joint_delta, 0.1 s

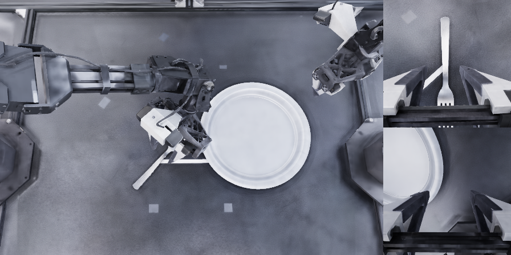R joints -57 -22 50 16 62 -3, 147 -299 101, -13 22 -97, 48 -84 -25, 53. L joints 12 38 -12 -22 96 148, 13 61 51, -47 41 -78, 66 75 -1, 43. Camera -155 -3 790, 29 0 -96, -1 -100 0

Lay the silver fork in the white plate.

R500500500500500500499 L502506516500490506501
